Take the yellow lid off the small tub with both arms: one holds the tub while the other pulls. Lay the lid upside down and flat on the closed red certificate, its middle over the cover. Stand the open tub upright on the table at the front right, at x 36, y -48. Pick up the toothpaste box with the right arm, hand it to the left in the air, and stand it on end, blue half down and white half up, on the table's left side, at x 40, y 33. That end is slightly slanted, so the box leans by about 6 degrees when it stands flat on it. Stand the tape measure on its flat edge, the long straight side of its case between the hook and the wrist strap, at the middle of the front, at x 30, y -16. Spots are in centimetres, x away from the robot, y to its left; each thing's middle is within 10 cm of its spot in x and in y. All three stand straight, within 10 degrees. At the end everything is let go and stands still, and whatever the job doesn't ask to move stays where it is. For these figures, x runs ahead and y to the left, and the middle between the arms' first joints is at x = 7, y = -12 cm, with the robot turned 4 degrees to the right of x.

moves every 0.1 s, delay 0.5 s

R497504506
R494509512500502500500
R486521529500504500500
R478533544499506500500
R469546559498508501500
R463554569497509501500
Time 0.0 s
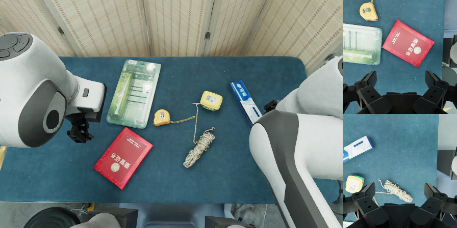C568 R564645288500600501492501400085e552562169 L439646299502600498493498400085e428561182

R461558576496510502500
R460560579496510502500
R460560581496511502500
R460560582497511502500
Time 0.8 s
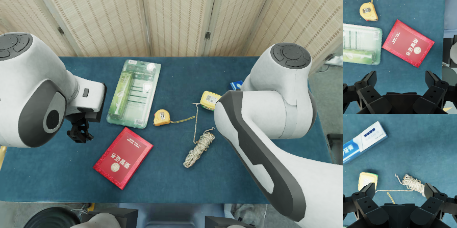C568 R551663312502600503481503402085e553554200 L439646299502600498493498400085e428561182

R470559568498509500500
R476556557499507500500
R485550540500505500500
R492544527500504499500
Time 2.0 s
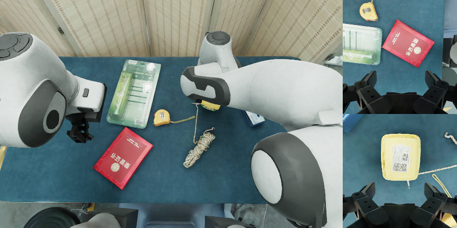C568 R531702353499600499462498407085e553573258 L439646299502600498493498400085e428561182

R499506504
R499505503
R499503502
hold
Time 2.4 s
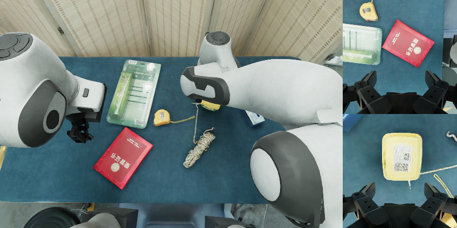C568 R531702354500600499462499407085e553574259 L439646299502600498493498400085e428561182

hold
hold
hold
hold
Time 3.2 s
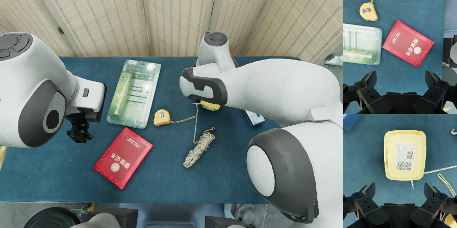C568 R531704355501600500461500408085e552575260 L439646299502600498493498400085e428561182

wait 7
R500499498
R500498498
R500498497
R500498496
R499502495
R499506494
R499513494
R500518496
R503520497
R506522497
R513519496
R518515495
R521511494
R521507494
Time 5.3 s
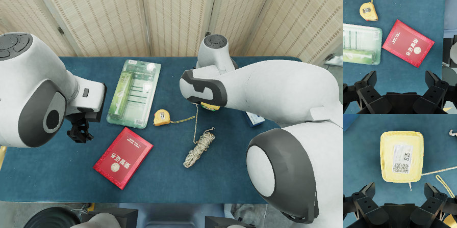C568 R531706354501600499462499408085e552575260 L439646299502600498493498400085e428561182

R518505495
R514503495
R509501496501497501500
R506499497501497501500
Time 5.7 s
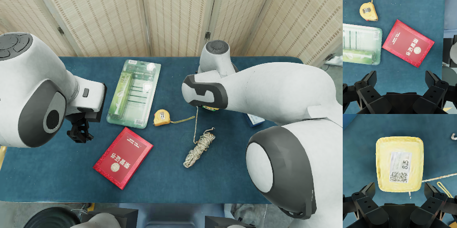C568 R533710352501600499461499408085e553576261 L439646299502600498493498400085e428561182

R504499498501497501460
R504498499501498501460
R504499499501498501460
R503500499501498501460
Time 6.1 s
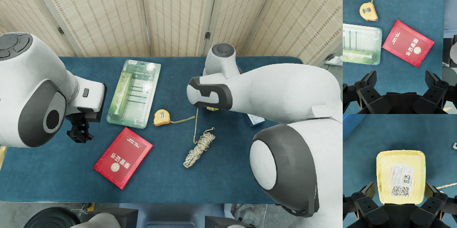C568 R538712351501600499459499409085e554576261 L439646299502600498493498400085e428561182

R503500499501498501460
R502500499500499501460
hold
hold
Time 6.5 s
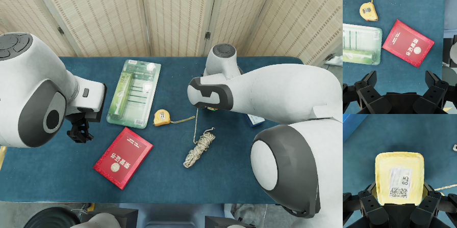C568 R538711350501600499460500408072e554575261 L439646299502600498493498400085e428561182

R498500499
R497500499
R498492499
R498483499
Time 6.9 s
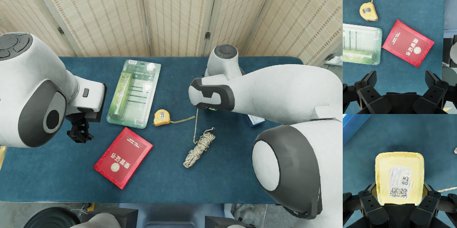C568 R539711350501600500462500408072e555575261 L439646299502600498493498400085e428561182

R498464498
R499447497
R500444495
R500448494
R501465493
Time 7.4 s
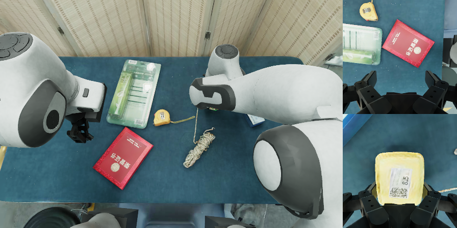C568 R540711350500600500462500408072e555574260 L439646299502600498493498400085e428561182

R500482493
R500493494
R500499496
R500499497
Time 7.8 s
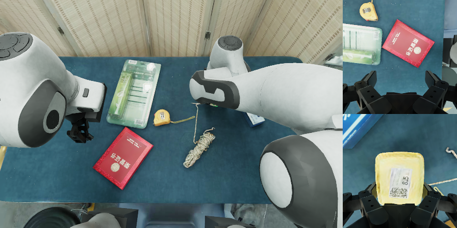C568 R539700351500600501462501408072e555570255 L439646299502600498493498400085e428561182

R500497499
R499497500
R499496501
R499496502
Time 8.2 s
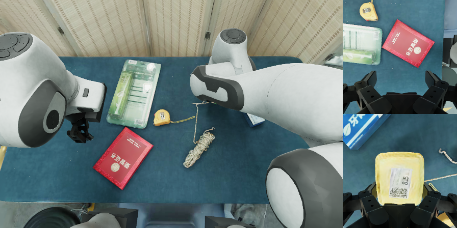C568 R539694350500600501462501408072e555567251 L439646299502600498493498400085e428561182

R499497503
R500498503
R500500502
hold
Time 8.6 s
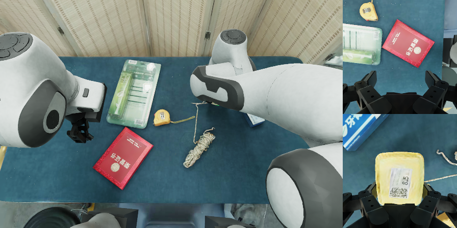C568 R539694349500600500462500408072e555567250 L439646299502600498493498400085e428561182

hold
hold
hold
hold
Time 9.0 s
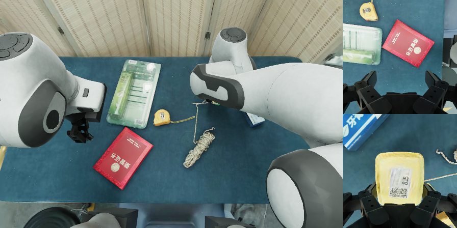C568 R539693349500600499461500408072e555567250 L439646299502600498493498400085e428561182

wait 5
R505501495500498500490 L508503499500500498500
R511499489500497500490 L516507498500499496500
R526497472500493500490 L539516496500498490500
R540494457501490500490 L559525493499497486500
R553489440502487500490 L577535491499496482500
R561485429503484500490 L586541489499495480500
R564485422503483500490 L590544488499495478500
R564486420504483499490 L590544487499494478500
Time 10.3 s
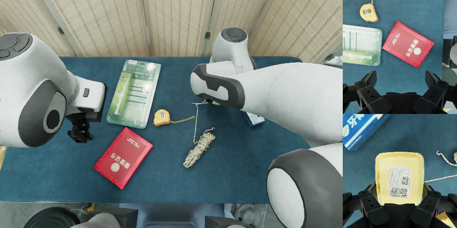C568 R540694348500600499464499407072e555567250 L441646299504600498493498400085e428561183

R562494420504483499490 L589544487499494478500
R560501421505482499490 L588543487500494479500
R558508422504482499490 L588544488500495479500
R557513424504482500490 L587544489500495479500
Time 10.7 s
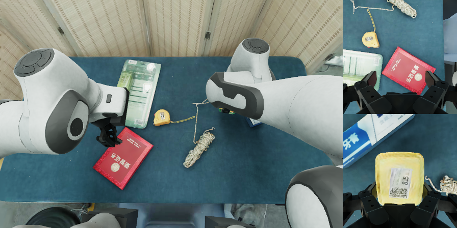C568 R555694335499600496476496403072e558562241 L462654297523597498495499400085e425560186

R554514429504484500490 L585546490501496480500
R550514435504485499490 L584547493501496481500
R538510449504488499490 L587547498502495481500e573501575
R526506462504490498490 L593547501503495480500e584509573
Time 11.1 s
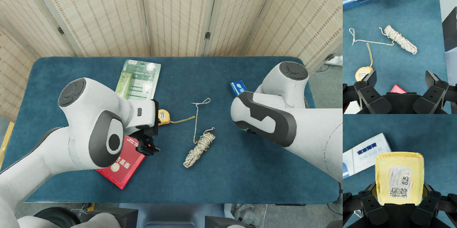C568 R574693314500600496494496400072e560557227 L490665294546589500501499400085e422557196

R513501478504493498490 L599550503504494479500e590518571
R505498489504496498490 L605552500504495478500e593527570
R501497495504497498490 L607554499504495478500e592536567
R500497496503498498490 L604556500504495479500
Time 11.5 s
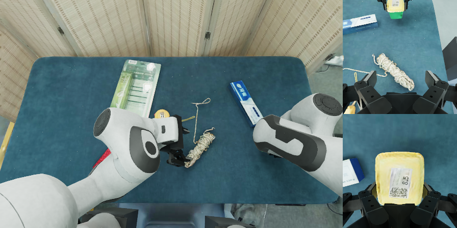C568 R591699294499600496510496401072e562555219 L515675288566575502505498400085e429554213

R500497496503499498490 L597555501504496481500
R500497496503499498490 L592552502504495482500
R500498496502499498490 L581545504503496485500
R500498496 L573540505503497488500
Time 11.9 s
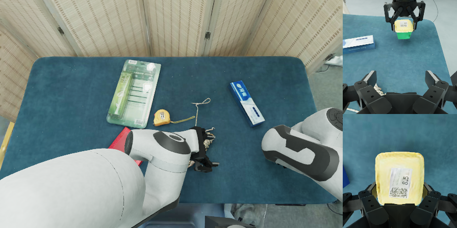C568 R596700288498600497516497401072e562555216 L540684285581558507510499400085e448557229

R500499498 L554530506502498493500
L538521508502498496500
L522512507
L512506505
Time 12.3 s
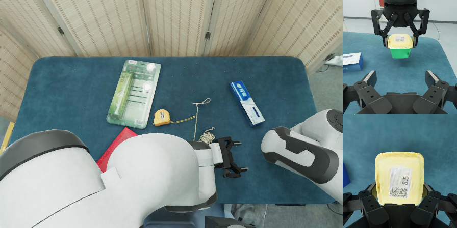C568 R596700288499600499517499401072e562554215 L568696283591539512514499401085e469568243

L506503503
L504502501
L503502499
L502502499
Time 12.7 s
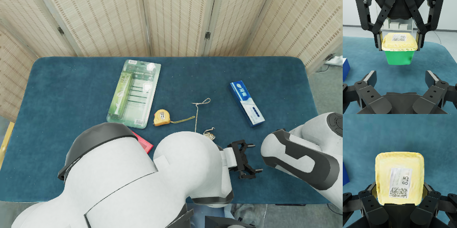C568 R596699286500600500518500402072e561554214 L583705284594532514515499401085e481579249

L501502499
hold
hold
hold
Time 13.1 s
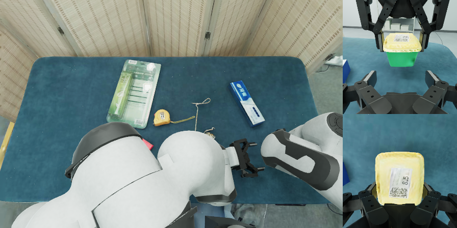C568 R596699286500600500518500402072e561554213 L585705285594531515516500401085e483581250

hold
hold
hold
hold
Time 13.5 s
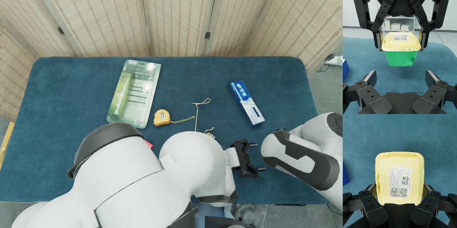C568 R596699286500600500517500401072e561554213 L585706285594531515516500401085e483581250

hold
hold
hold
hold
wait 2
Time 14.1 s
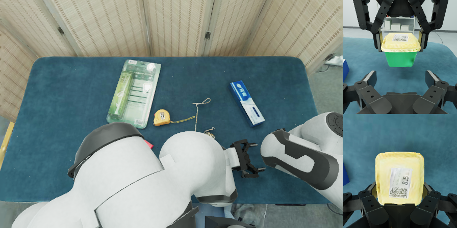C568 R596700287500600500517500401072e562554214 L585706285594531515516500401085e483581250

L501500500
L503500501
L509500502
L514500503
L519501503500499501500
L523503503
L525505502
L527506502499499502500
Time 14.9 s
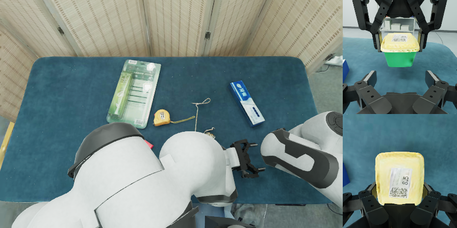C568 R596700287500600499517499401072e562554214 L586705285594531515516500401085e483582250

L525506503e509514507
L524507503e508514508
L519507503
L514506504
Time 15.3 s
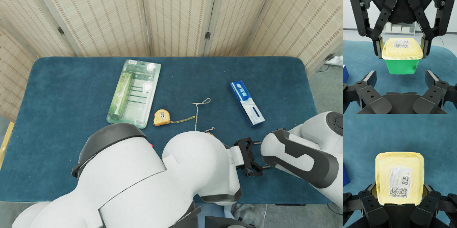C568 R596700287500600499517499401072e562554214 L590704286594529516517500401085e484583250

L508506504
L503505504
L501505503499498502460
L500504502499498502460
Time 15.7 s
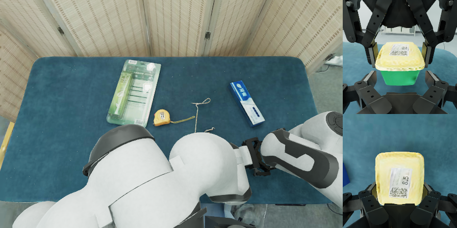C568 R596700287500600499517499401072e562554214 L597704286594529516517500401085e487585250

L501503501500499502460
L501502501500500501460
L501501501500500501460
L500500501500500500460
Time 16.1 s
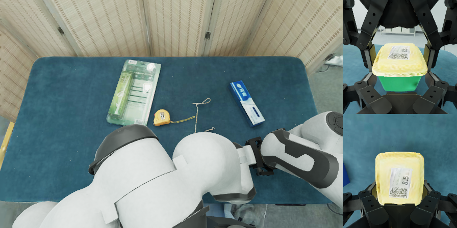C568 R596700287500600499517499401072e562554214 L599705287594529517517500402083e488587251

L500500501500500500460
L500500501500500500460
hold
hold
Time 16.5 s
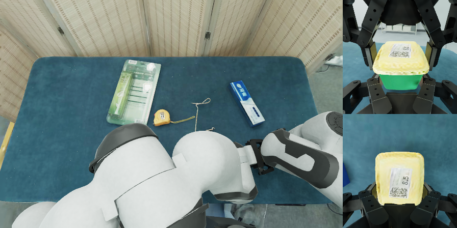C568 R597700287500600500517499401072e562554214 L599706287593531518518500402058e488587251

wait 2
R499496500
R499494500
R499486499
R499478499
R498469498 L500504499
R497462497 L498508498
R495458497500500503490 L496518497e502509509
R494456497500500506490 L494526497e504514512
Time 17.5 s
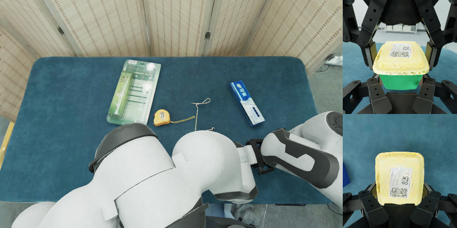C568 R597699287500600500517500401071e562554214 L599705288593531518519500402058e488587251

R493462498499500514490 L495529498
R491471498498500522490 L499523498
R490480499496499529490 L503515497
R490486501495498534490 L504509496501501497490
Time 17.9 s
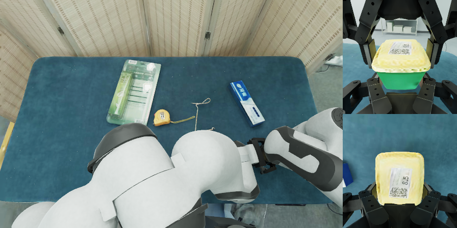C568 R597695287500600499517499402071e560554210 L600704288594530518519500402058e488587252

R491490504494498537490 L505504496501501497490
R492493507494497538490 L504502496501501497490
R494495509493497538490 L504502496501501497490e498506509
R495497510493497538490 L503503496e497507510
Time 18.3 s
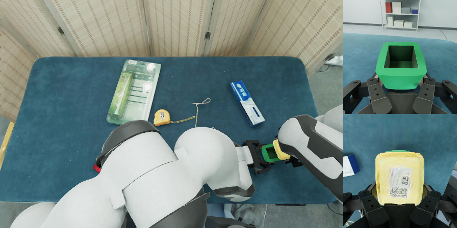C568 R594684286487599497516499401071e558554201 L598714288592534518519500402058e489592255

R496497511493497538490 L503503496500501497527
R497497511494497538490 L503503496500501498527
R498497510494498538490 L503503496500501498527
R499496509495499539490 L501502496501501498520
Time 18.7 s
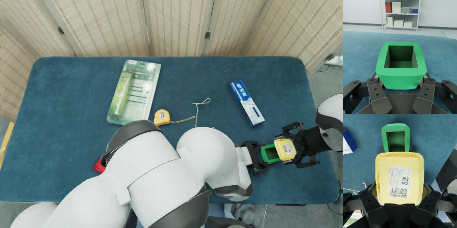C568 R590678284453588493515500401071e563554207 L598716288593533518519500402058e490594256

R500496509495499540490 L495498495501501499511
R500496509495500540490 L489492495e489491506
R500496510495500540490 L475479493500501498500e479476504
R499496510496500540490 L462466491501501496500
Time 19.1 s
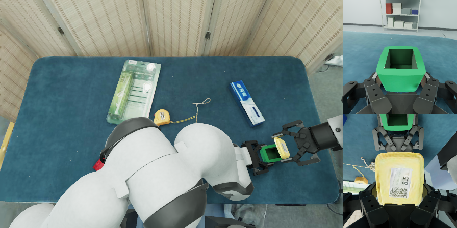C568 R585674285425565486517498402071e571557224 L599716288593532518520500402070e489595258

R500496510497500538490 L449445491503501487500
R500496510497501537490 L440427489505502479500
R503498509498501530490 L436416488507502469500
R504499508500502523490 L434412487508502463500
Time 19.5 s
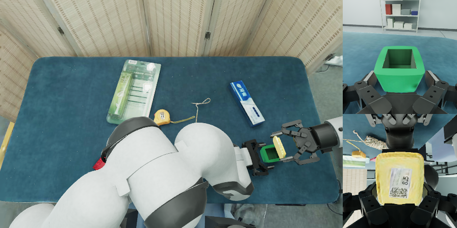C568 R582670285407532482518497402071e580566241 L599717288593532518520500402085e488595259

R506500507502502515490 L443427487507502468500
R507499507503502510490 L454443487506502475500e474487509
R508499507503502506490 L471464488504502486500e482490504
R507499506504503505490 L483476488502502493500
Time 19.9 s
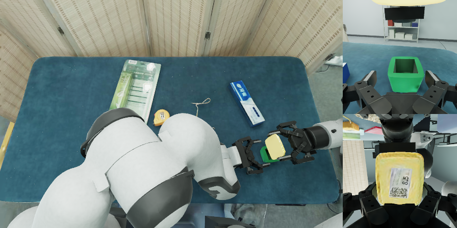C568 R579667286402497480520496402071e589578253 L590705289597517520520499402085e481589261

R507500506504503504490 L491484488501502497500
R506500505503503504490 L494488487
R505501504502503504490 L494489487
R504502502502502503490 L493490489
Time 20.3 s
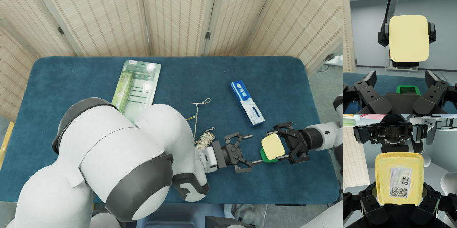C568 R579667286403484479521496402071e593584257 L576687289597484520520500402085e473584265

R502503501 L493491491
L494493494
L496495497
R498499501 L498498499
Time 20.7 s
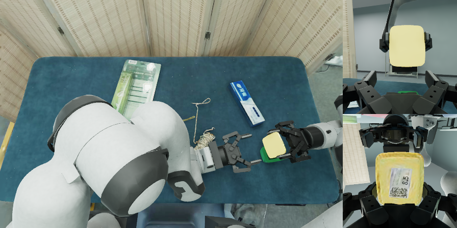C568 R580666287403483480520499402071e594585257 L574684289596480520520500402085e472584266

R499498500
R499498500 L500502502
R499498499 L501502502
R499499499 L501502502
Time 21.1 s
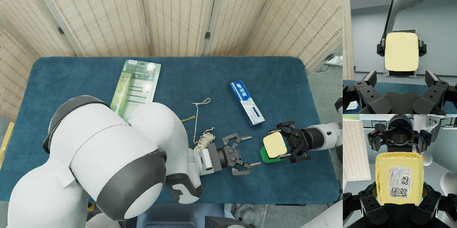C568 R581667288404480482518501402071e596587258 L573682286596480518518500402085e471582265

R499499499 L501502502
R499499499 L501502501
R499499499 L501502501
R499499499 L501502501
R499499499 L501502501
R499499499 L502502501
R499499499 L502502501
L502502501
L502502501
R499500499 L502502501
R498500498 L502501501
R498500499
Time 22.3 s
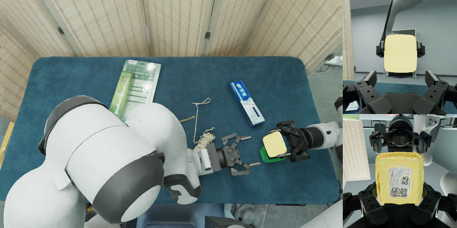C568 R581667288404481481519501402071e596587258 L572681286596480518518501402085e470581264

R499500499
hold
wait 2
L502500499
L504500500
